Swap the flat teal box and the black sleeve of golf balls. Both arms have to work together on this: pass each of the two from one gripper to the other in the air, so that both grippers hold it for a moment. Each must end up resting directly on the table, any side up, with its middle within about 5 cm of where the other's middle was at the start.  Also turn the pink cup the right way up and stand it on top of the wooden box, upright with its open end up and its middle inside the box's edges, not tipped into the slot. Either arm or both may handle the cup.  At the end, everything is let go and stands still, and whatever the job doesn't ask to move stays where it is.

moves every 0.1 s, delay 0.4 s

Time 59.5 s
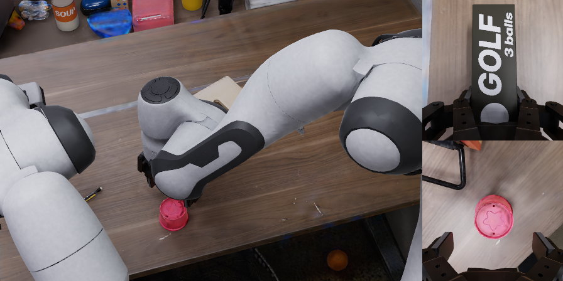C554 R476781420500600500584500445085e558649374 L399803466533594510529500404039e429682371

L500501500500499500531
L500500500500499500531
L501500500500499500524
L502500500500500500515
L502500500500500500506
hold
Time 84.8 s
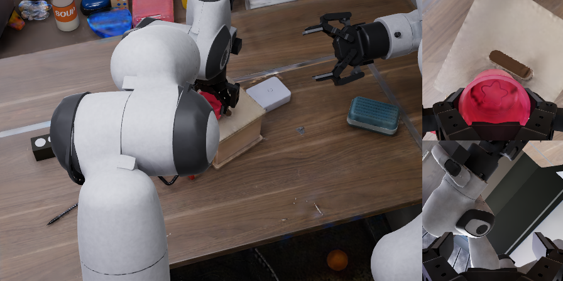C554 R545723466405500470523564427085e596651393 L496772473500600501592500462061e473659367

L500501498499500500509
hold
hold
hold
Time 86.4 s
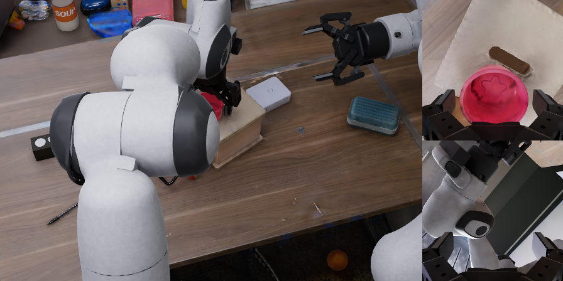C554 R545723466405500470523564427085e596651393 L496771473499600500592500462085e473658366

L505450501
L506459501500501497500
L506476501500501497500
L506490501499501497500
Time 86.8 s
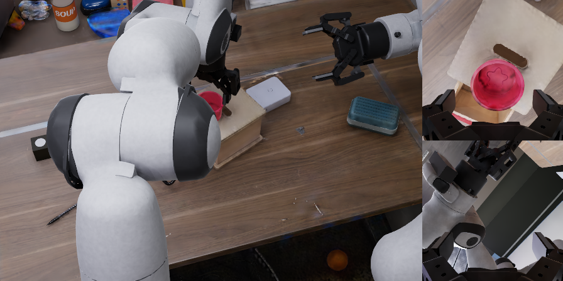C554 R545723466405500470523564427085e596651393 L494760473498600500593502462085e473655363

L505499501499501497500
L506502502499501497500
L506502502499501497500
L506502502499501497500
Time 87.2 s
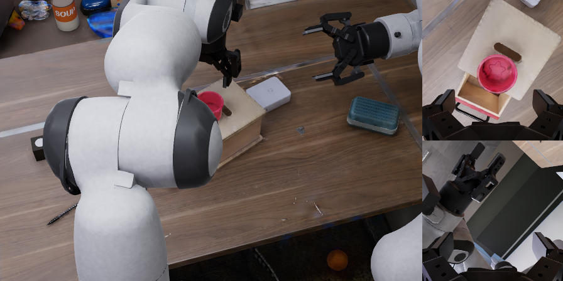C554 R545723467405500470523564427085e596651393 L494747473497600501593503462085e474652359

L505502503
L503502503
L501501504
L500501503
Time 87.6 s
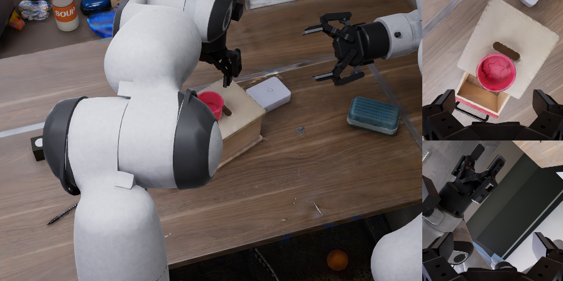C554 R545723467405500470523564427085e596651393 L495747472498600500592502462085e474652358

L499500503
hold
hold
hold
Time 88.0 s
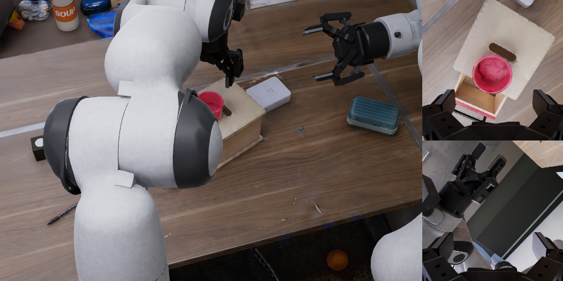C554 R545723467405500470523564427085e596651393 L496748472500600500592500461085e474652359

hold
hold
hold
hold
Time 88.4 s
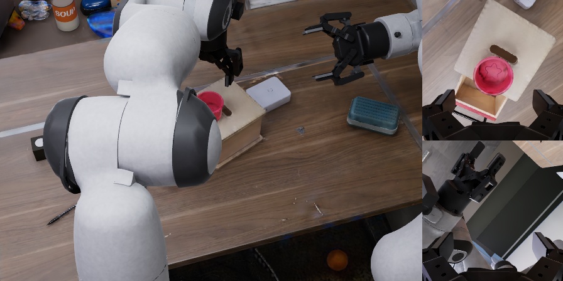C554 R545723467405500470523564427085e596651393 L496748473500600500592500461085e474653360

hold
hold
hold
hold
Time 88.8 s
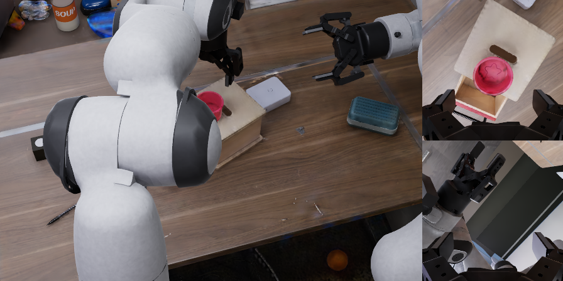C554 R545723467405500470523564427085e596651393 L496748473500600500592500461085e473653360

hold
hold
hold
hold
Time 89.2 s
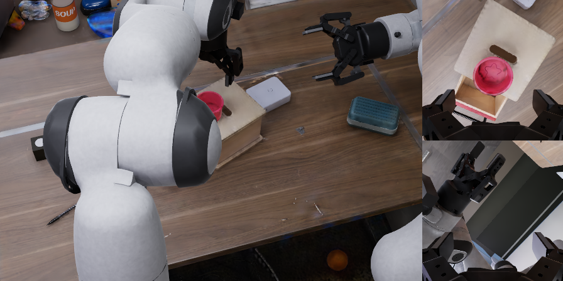C554 R545723467405500470523564427085e596651393 L496748473500600500592500461085e473653360

done
